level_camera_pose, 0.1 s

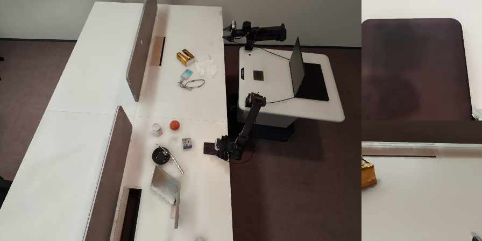R 373 1102 1407, -99 11 12, 11 -4 99, 87. L 250 1240 411, -66 74 13, 16 -3 99, 86. Camera 1258, 0 89 45, 100 0 0
R593776602401511512511496599087 L562810353434574513516497599086

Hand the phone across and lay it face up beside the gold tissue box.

R592774595401511503502492600087 L562802359432572517520497598046
